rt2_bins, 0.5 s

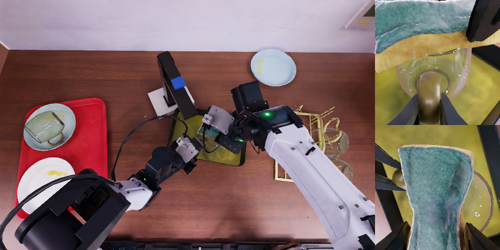R 341 -102 124, 19 29 -94, 89 -46 4, 44. L 325 -40 67, 59 -73 -35, -78 -63 0, 17. Camera 149 -1 707, 36 1 -93, 2 -100 0

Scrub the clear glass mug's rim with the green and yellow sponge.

0 127 129 128 128 129 128 255 128 128 128 128 128 128 255
